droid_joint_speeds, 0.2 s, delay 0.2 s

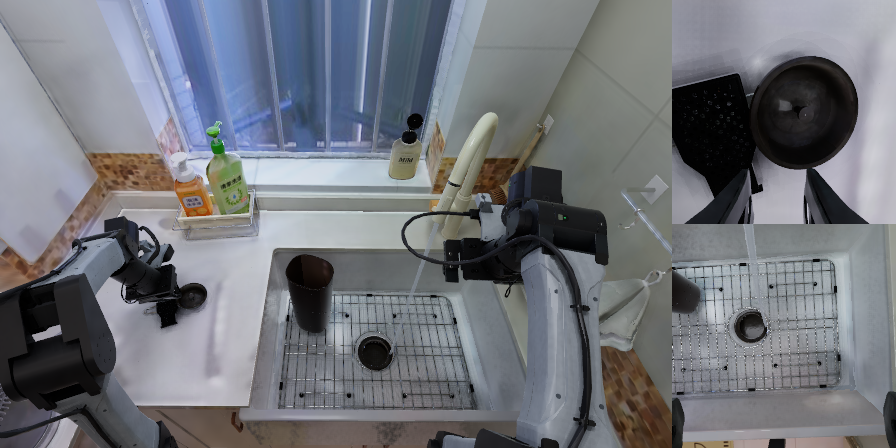R joints -14 78 97 -85 -7 -11, 273 -296 302, 42 2 -91, -2 -100 -3, 98. L joints 21 104 74 -51 13 10, 351 342 75, 21 -15 -97, 14 -97 18, 28. Camera -76 -45 801, 67 -1 -74, 0 -100 1

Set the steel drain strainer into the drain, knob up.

[0.00, 0.00, 0.00, 0.00, 0.00, 0.00, 0.00, -0.30, 0.12, -0.15, 0.36, -0.33, -0.20, 0.72]
